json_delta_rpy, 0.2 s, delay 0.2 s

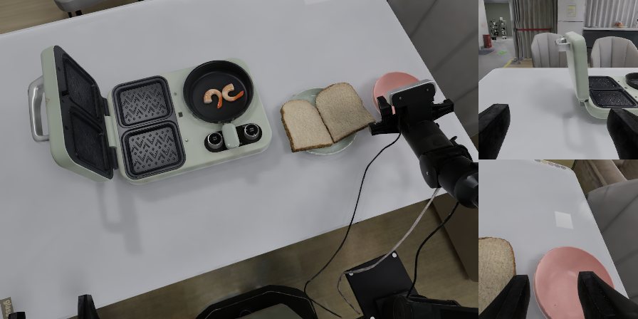R 402 -426 129, 85 -22 -49, -8 -95 30, 39. L 184 284 193, 100 -5 -4, -5 -100 -2, 83. Camera 139 1 760, 33 -10 -94, -28 -96 0

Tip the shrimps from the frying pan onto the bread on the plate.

{"right": {"position": {"x": 0.0, "y": 18.7, "z": 0.3}, "rotation": {"roll": -2.9, "pitch": 0.1, "yaw": 4.1}, "grip": 0.48}}
